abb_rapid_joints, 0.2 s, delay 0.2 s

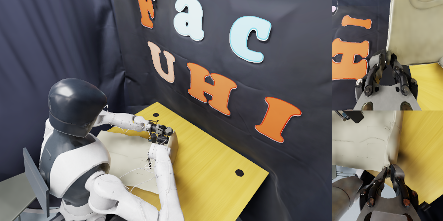R joints -20 -26 30 -126 -7 25 71, 393 -156 250, 36 35 -86, 56 -82 -10, 9. L joints 17 -67 -1 -58 108 17 25, 596 -40 238, 44 -89 -8, -4 7 -100, 9. Camera -106 -716 1264, 53 55 -64, 72 -70 -1
T_ROB_R: MoveAbsJ [-20.2,-26.0,29.9,-125.6,-7.4,25.0,70.6], vmax, fine, tool0;
T_ROB_R: g_MoveTo 9.0;
T_ROB_L: MoveAbsJ [17.3,-67.4,-1.5,-58.1,107.6,17.5,24.9], vmax, fine, tool0;
T_ROB_L: g_MoveTo 9.1;

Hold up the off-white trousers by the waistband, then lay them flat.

T_ROB_R: MoveAbsJ [-19.1,-26.5,30.2,-125.3,-7.4,24.7,71.9], vmax, fine, tool0;
T_ROB_R: g_MoveTo 0.0;
T_ROB_L: MoveAbsJ [16.7,-66.8,-1.7,-58.9,107.1,16.4,24.9], vmax, fine, tool0;
T_ROB_L: g_MoveTo 0.0;
